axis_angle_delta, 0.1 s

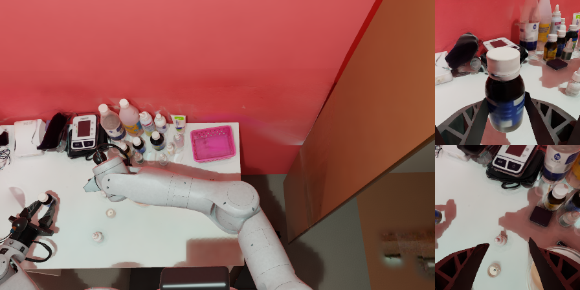R 409 304 180, 30 36 -88, 53 -84 -16, 52. L 354 514 89, 90 -30 -31, -31 -95 0, 39. Camera 45 -37 1310, 38 -1 -92, -2 -100 1

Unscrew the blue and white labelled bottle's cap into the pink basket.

right position: 0.0 0.0 0.0; rotation: 0.45 0.59 -0.67 0.1; gripper: 5.2
left position: 0.6 -1.9 2.5; rotation: 0.77 -0.58 -0.27 3.3; gripper: 0.0
